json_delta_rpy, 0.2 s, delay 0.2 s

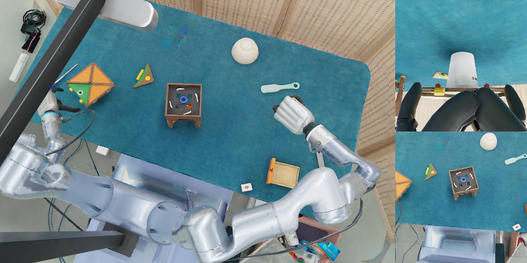R 447 -347 291, 36 -2 -93, 16 99 4, 34, tips -22 89 120, -41 115 146, -39 76 93, -50 75 74, -64 75 60. L 290 433 89, 68 -36 -64, 46 89 -1, 97, tips 18 70 143, 31 155 150, 30 72 85, 43 78 70, 57 75 56. Camera 7 -193 1224, 28 10 -95, 34 -94 0

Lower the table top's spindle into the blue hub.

{"right": {"grip": 0.37}, "left": {"position": {"x": 5.3, "y": -2.2, "z": 1.0}, "grip": 0.96}}
